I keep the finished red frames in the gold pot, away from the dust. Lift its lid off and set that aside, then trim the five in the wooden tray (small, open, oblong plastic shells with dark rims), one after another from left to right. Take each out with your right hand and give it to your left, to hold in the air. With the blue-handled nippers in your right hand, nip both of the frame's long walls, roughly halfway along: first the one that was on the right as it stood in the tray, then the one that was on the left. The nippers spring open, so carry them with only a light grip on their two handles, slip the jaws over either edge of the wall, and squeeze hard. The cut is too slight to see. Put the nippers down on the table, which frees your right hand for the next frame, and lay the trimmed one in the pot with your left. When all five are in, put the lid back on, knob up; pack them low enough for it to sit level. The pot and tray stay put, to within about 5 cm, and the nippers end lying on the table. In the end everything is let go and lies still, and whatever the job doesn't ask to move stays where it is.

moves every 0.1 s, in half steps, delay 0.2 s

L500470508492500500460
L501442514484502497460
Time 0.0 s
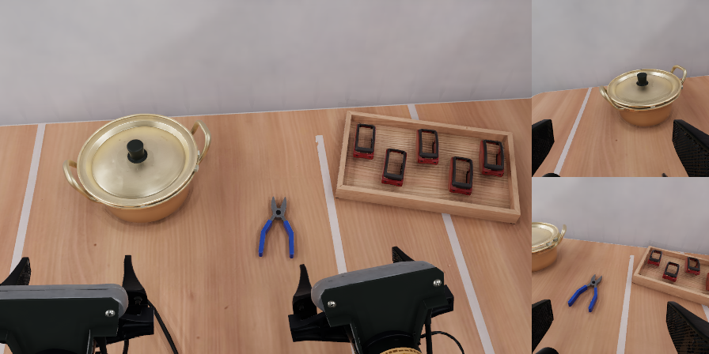C551 R526641334486535593598493518100 L453635330489525596599511509100

L501420528478502497461
L500414538476502495480
L499424552472504493493
L501434562468504492500
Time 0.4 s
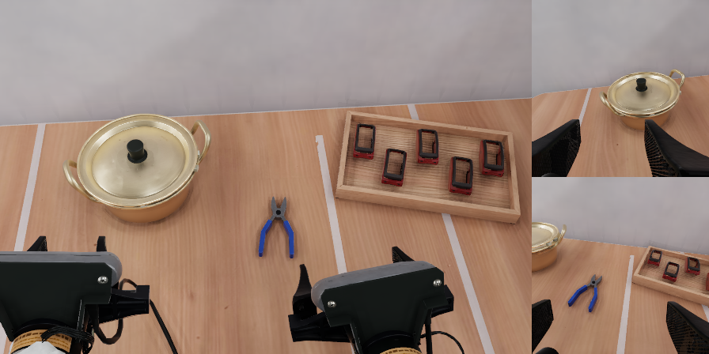C551 R526641334486535593598493518100 L453624334490534593599511506048

L504450572464504490500
L506464578465504488500
L507476568468504490500
L509492571468504492500
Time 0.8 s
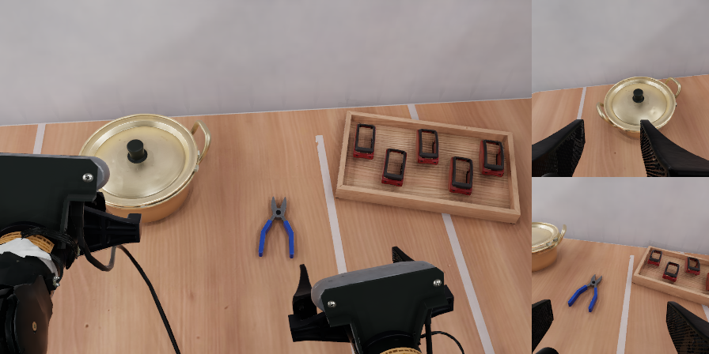C551 R526641334486535593598493518100 L453614345494551586600508502047

L514502577466504490500
L515506569470502491500
L515518569470502495500
L517530571466502494500
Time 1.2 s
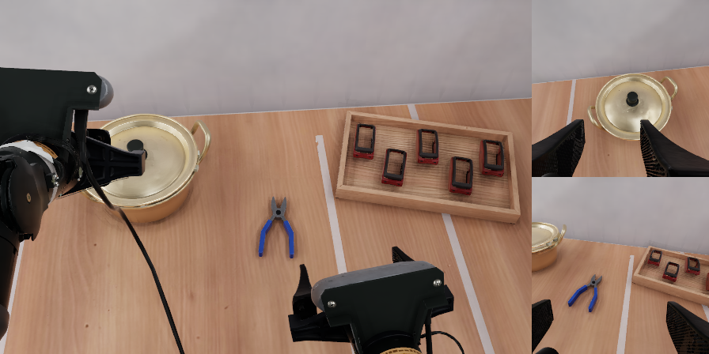C551 R526641334486535593598493518100 L455614357499566575600503499047

L515530565470500497500
L515538561468500496500
L517548561468500496500
L515548557470500499500
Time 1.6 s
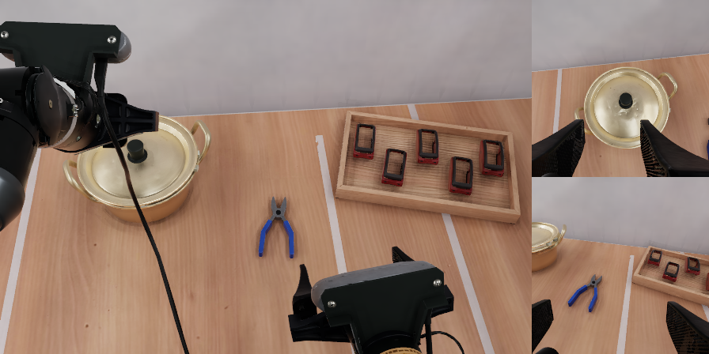C551 R526641334486535593598493518100 L457619367501579562600501498047

L515558553468500498500
L514562547468500500500
L512562543470500501500
L509542528480500501500
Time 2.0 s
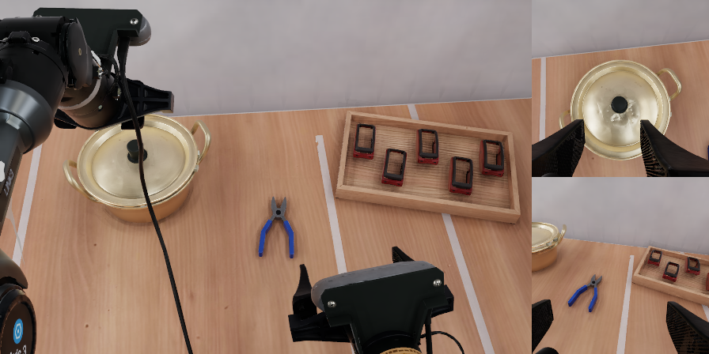C551 R526641334486535593598493518100 L459628376501588547600500497047

L507536520482498499500
L505532516484498499500
L505534516486500501500
L507532514486500501500
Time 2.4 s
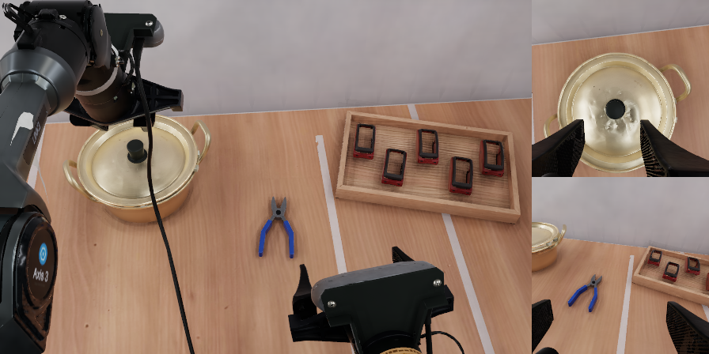C551 R526641334486535593598493518100 L459635381501593537600499498047

L505526512488500501500
L505520510490500500500
L504516508492500500500
L506516508492500500500
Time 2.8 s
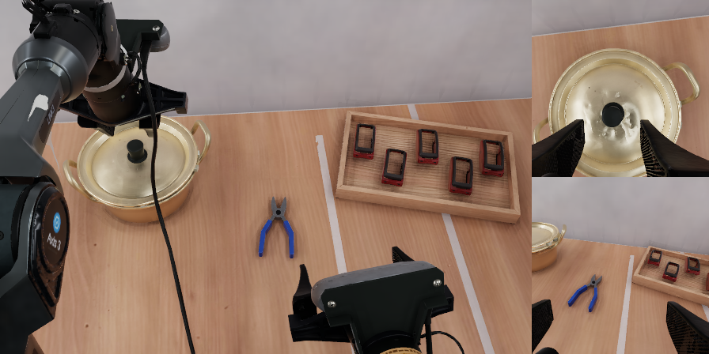C551 R526641334486535593598493518100 L460640383501595530600500498047

L504518508492500500500
L504516506494500502500
L504510504
L504504502
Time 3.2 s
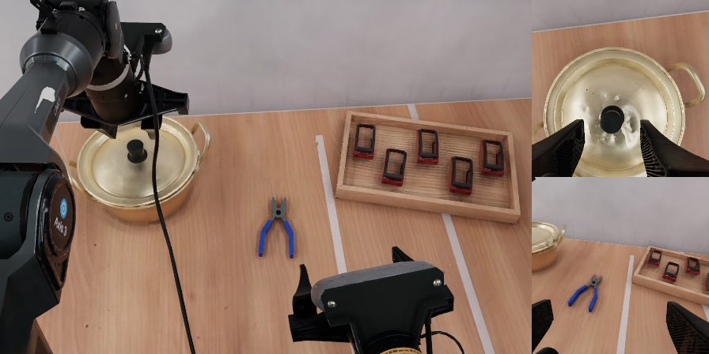C551 R526641334486535593598493518100 L460643384501596527600500498047

L504500502
L504500502
L504500502
hold
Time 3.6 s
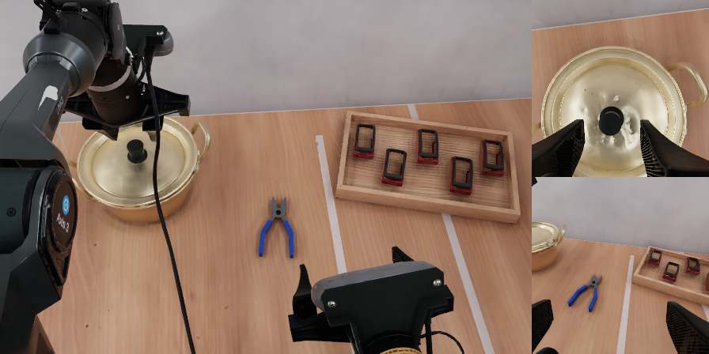C551 R526641334486535593598493518100 L460643384501596527600500498047

hold
hold
hold
hold
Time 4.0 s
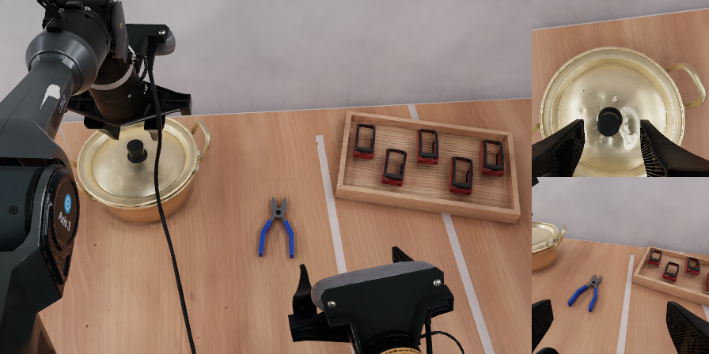C551 R526641334486535593598493518100 L460643384500597526600500498047

L498520502
L494538502
L492548502
L490550503
L490538503
L492526506
L492516504
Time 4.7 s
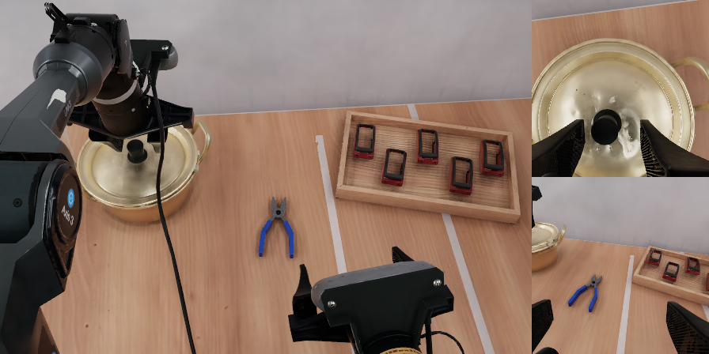C551 R526641334486535593598493518100 L460650384500597525600500498047

L492512504
L492508502502500500494
L492508502500500500494
L492506502500500500488
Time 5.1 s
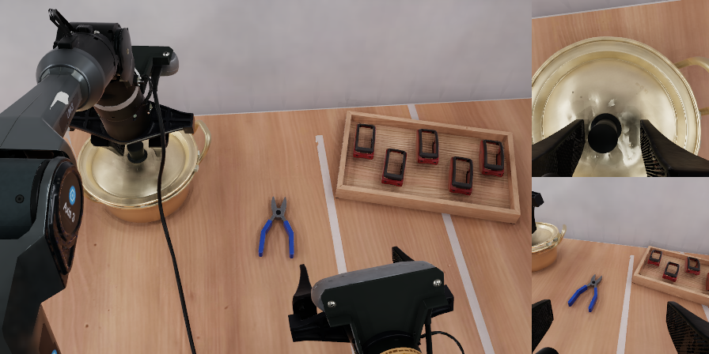C551 R526641334486535593598493518100 L460652384500597525600500498045

L492506502502500500488
L494502502502500500488
L496502500502500500488
L500500500500500498488
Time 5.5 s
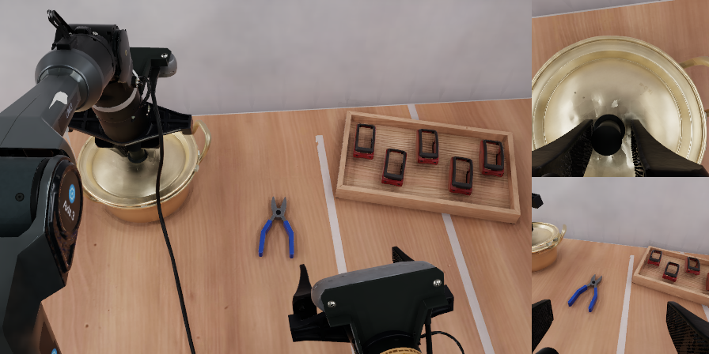C551 R526641334486535593598493518100 L459652384500597526600500498029

L502500498500500498488
L502500498500500500494
L502500498500500500494
L502478498500500498494
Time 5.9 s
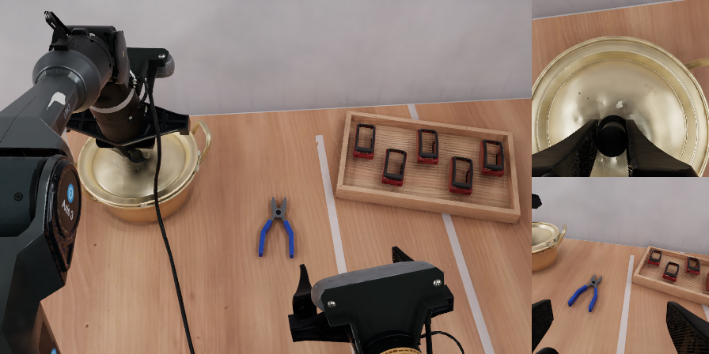C551 R526641334486535593598493518100 L459652384500597526600500498024

L500456498500500498504
L500436498
L502418500
L500434502
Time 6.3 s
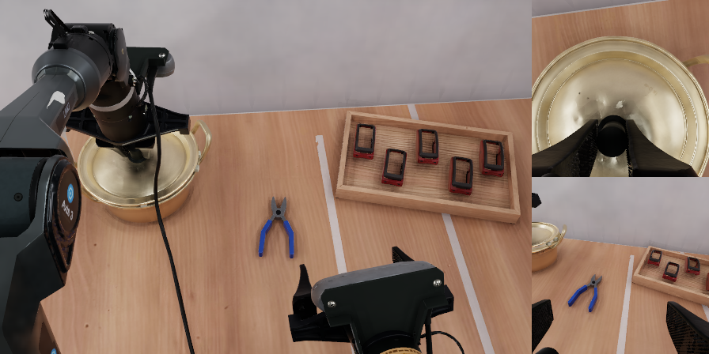C551 R526641334486535593598493518100 L459650384501597524600500497024

L500458500
L500478500
L500482500
L500482502
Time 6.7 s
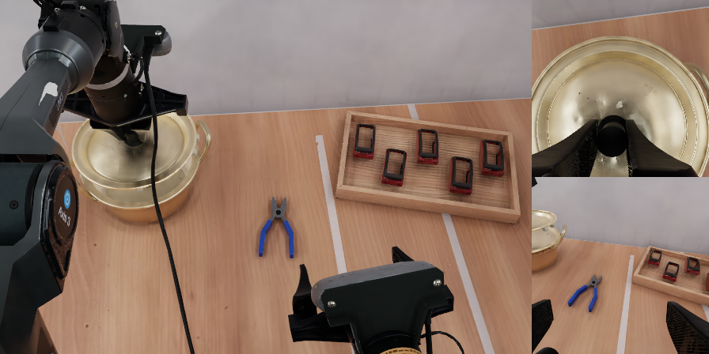C551 R526641334486535593598493518100 L459644384501597525600500497024

L500482502
L500486502
L500490500
L500494500
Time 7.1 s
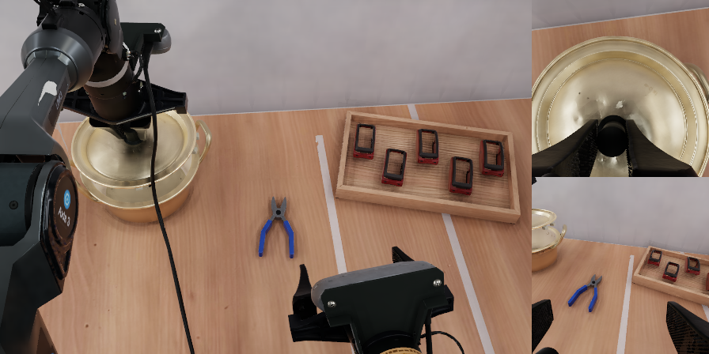C551 R526641334486535593598493518100 L459642384501597525600500497024

hold
hold
hold
hold
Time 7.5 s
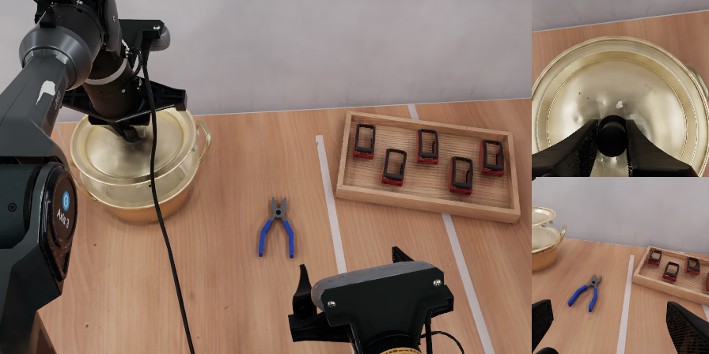C551 R526641334486535593598493518100 L459642384501597526600500498024

R500480508498500500460 L477500483500496502500
R497460514494500500460 L452502466500494502500
R497444520492500500460 L436504453498492504500
R495440526492500500477 L428508448498492504500
R495444530490500500490 L430508450500494502500
